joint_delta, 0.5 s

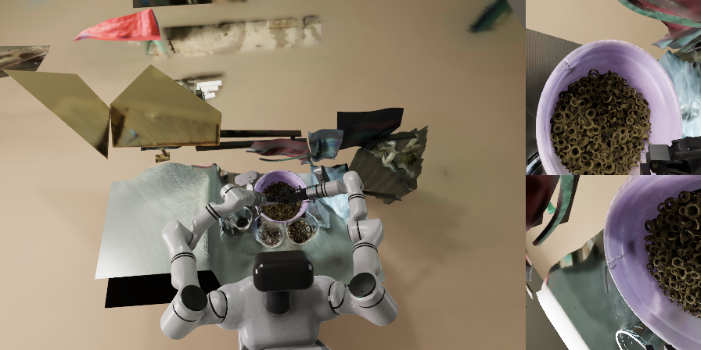R joints 51 105 -72 -19 -99 -84 192, 401 -56 183, 5 84 -54, -57 -42 -71, 15. L joints -55 -104 116 76 117 67 -234, 387 -37 194, 17 -50 -85, 0 -86 51, 13. Camera 12 29 1360, 40 -1 -92, -6 -100 -1

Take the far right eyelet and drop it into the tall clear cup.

R497502499488506495505485 L499499504501507500496487
